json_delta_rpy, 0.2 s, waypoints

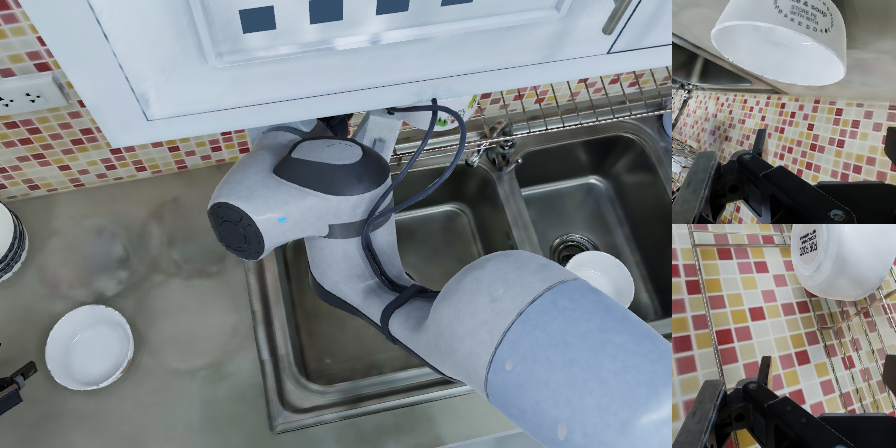R 640 -106 392, 73 -51 -45, -37 26 -89, 84. L 435 462 135, 59 -67 -45, 63 73 -26, 88. Camera 141 18 1113, 38 -8 -92, -20 -98 0

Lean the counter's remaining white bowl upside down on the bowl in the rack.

{"right": {"position": {"x": -0.1, "y": 0.2, "z": -0.1}, "rotation": {"roll": 0.0, "pitch": 0.1, "yaw": 0.0}}, "left": {"position": {"x": 2.5, "y": 17.9, "z": -11.4}, "rotation": {"roll": 0.5, "pitch": -4.1, "yaw": 1.5}}}
